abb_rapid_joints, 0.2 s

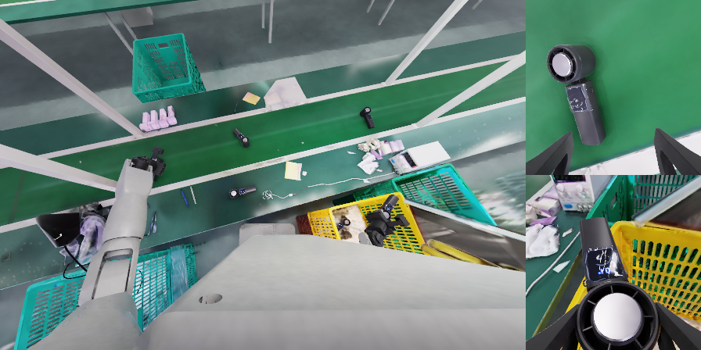R joints 47 -8 -18 112 -42 6 -38, 211 -544 181, 49 -76 -43, -86 -51 -9, 54. L joints -6 37 8 -75 -18 44 33, 487 651 132, 35 28 -89, -26 -89 -38, 61. Torso joints -110. Base. Camera 162 58 918, 33 -1 -94, 0 -100 1
T_ROB_R: MoveAbsJ [47.2,-7.8,-17.7,111.6,-41.5,6.0,-38.5], vmax, fine, tool0;
T_ROB_R: g_MoveTo 54.2;
T_ROB_L: MoveAbsJ [-6.1,37.1,8.4,-75.4,-18.0,44.2,33.4], vmax, fine, tool0;
T_ROB_L: g_MoveTo 61.3;
Set_torso [-109.6];
Set_base [0.0,0.0,0.0];

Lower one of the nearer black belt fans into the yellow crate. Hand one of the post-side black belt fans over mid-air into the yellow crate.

T_ROB_R: MoveAbsJ [46.6,-6.1,-19.2,111.9,-44.1,4.1,-39.9], vmax, fine, tool0;
T_ROB_R: g_MoveTo 12.9;
T_ROB_L: MoveAbsJ [-3.9,36.9,10.1,-72.6,-19.4,45.4,34.8], vmax, fine, tool0;
T_ROB_L: g_MoveTo 62.3;
Set_base [0.0,0.2,0.0];
